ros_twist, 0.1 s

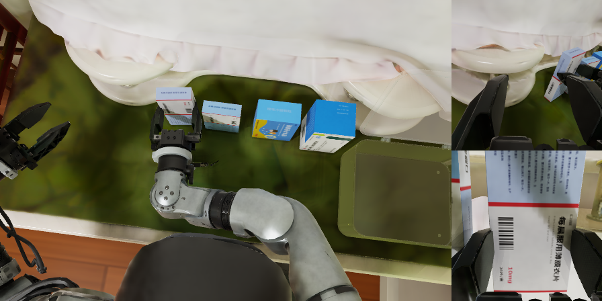R 329 130 92, 96 15 -23, -16 99 -4, 54. L 254 304 167, 81 -57 -10, -54 -81 22, 50. Camera 121 7 702, 23 4 -97, 17 -99 0

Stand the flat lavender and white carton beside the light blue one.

right_twist: {linear: {x: 0.002, y: -0.005, z: -0.005}, angular: {x: 0.00, y: 0.00, z: 0.00}}
right_gripper: {position: 0.047}
left_twist: {linear: {x: 0.000, y: 0.000, z: 0.000}, angular: {x: 0.00, y: 0.00, z: 0.00}}
left_gripper: {position: 0.050}
